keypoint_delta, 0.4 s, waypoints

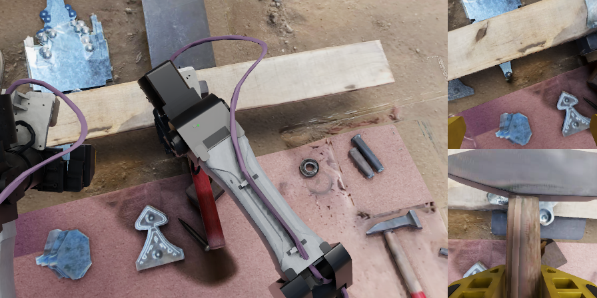R -61 866 317, -11 93 34, 96 2 27, 23. L -261 771 243, 5 89 46, 100 -1 -9, 94. Camera 1063, 0 95 31, 100 0 0

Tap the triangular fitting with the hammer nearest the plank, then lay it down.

R495513507524503502480501490 L500500500
